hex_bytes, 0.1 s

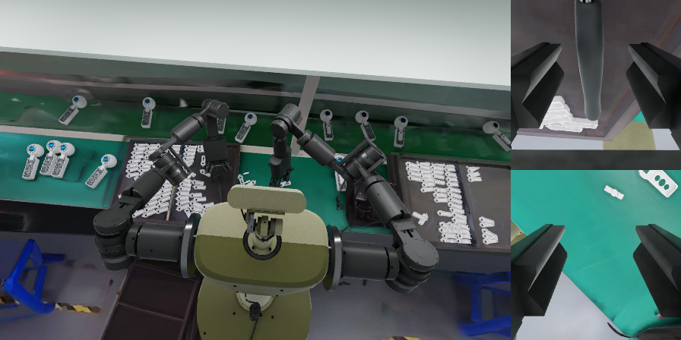R 129 1108 547, 12 99 -9, 63 0 78, 44. L -138 1203 617, 8 87 -49, 99 0 16, 41. Camera 1249, 2 88 48, 100 -2 0

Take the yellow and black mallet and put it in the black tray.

8008008008008008006C27997FE73780D89C7FD746
